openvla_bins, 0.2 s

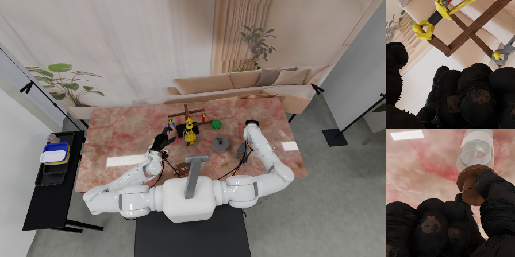R 401 1 1500, -25 34 91, -57 71 -42, 25, tips 13 -126 198, 8 -166 197, 8 -122 130, 21 -120 123, 32 -118 111. L -125 37 1278, 91 -39 16, -42 -78 47, 48, tips -18 113 192, -15 175 195, -1 122 125, 9 123 120, 18 125 101. Camera 1426, -2 -51 -86

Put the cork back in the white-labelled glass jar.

132 129 130 128 128 128 28 128 128 128 128 128 128 128 128 128 128 128 128 128 128 128 128 128 128 128 128 128 134 128 128 128 128 128 128 128 128 128 128 128 128 128 128 128
